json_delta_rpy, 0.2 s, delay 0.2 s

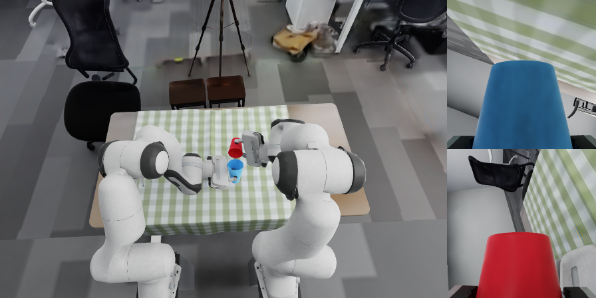R 487 -119 237, 34 90 -27, -29 -17 -94, 58. L 410 -98 126, -4 -99 -15, 94 1 -35, 64. Camera -95 -43 1261, 49 -1 -87, -4 -100 -2

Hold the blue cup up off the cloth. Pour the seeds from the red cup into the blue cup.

{"right": {"position": {"x": 0.7, "y": 0.1, "z": 0.0}, "rotation": {"roll": 0.7, "pitch": 3.5, "yaw": -1.3}, "grip": 0.71}, "left": {"grip": 0.77}}
